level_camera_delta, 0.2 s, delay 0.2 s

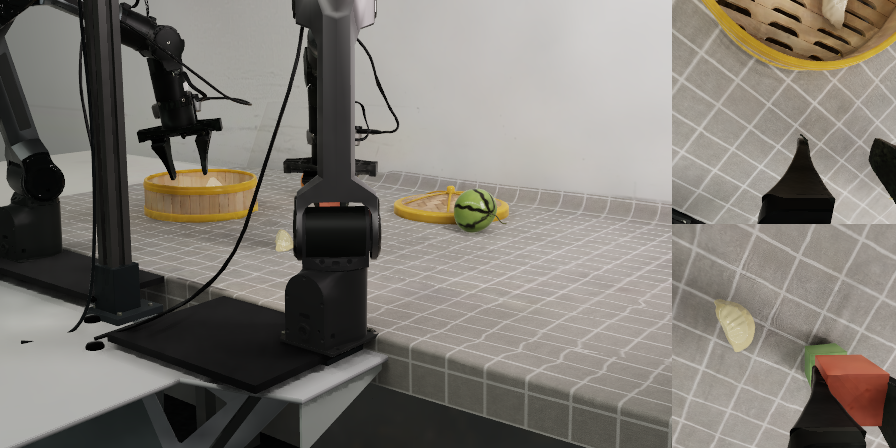R -6 264 1276, 3 99 13, 97 0 -22, 28. L -258 227 1454, 14 98 13, 99 -14 0, 49. Camera 336, 0 22 98, 100 0 0

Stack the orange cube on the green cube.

R498511495502499500496 L500500500500500500501
